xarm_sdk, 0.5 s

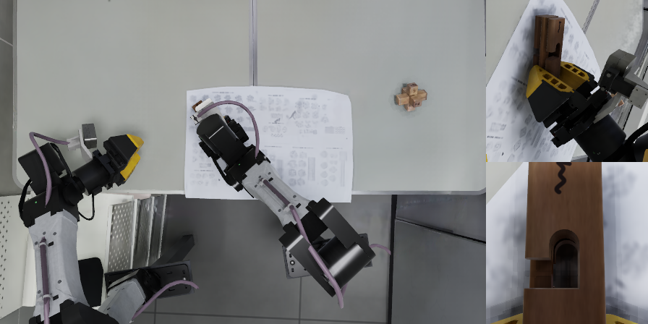R 351 7 18, 50 27 -82, 46 -89 0, 28. L 311 175 139, 42 -76 -49, 32 -38 87, 72. Camera 217 -45 990, 4 -1 -100, -15 -99 0
right.set_servo_cartesian([351.0, 7.4, 17.6, -179.8, -34.7, 27.5])
right.set_gripper_position(253)
left.set_servo_cartesian([311.0, 174.5, 139.3, 119.5, 5.0, 31.9])
left.set_gripper_position(647)

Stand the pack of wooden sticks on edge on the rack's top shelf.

right.set_servo_cartesian([322.9, 59.4, 90.6, -155.6, -32.2, 21.7])
right.set_gripper_position(159)
left.set_servo_cartesian([310.8, 174.3, 139.4, 119.6, 5.0, 31.9])
left.set_gripper_position(655)
